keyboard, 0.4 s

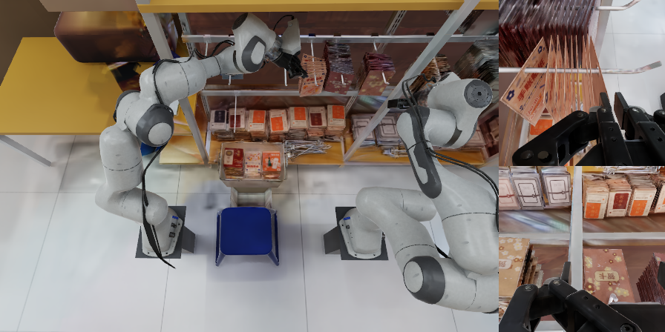R 541 836 590, 0 86 51, -100 -1 2, 87. L 200 858 762, 71 70 -2, -1 -2 -100, 11. Camera 1705, -2 92 39, 100 2 0

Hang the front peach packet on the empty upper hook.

L> r1
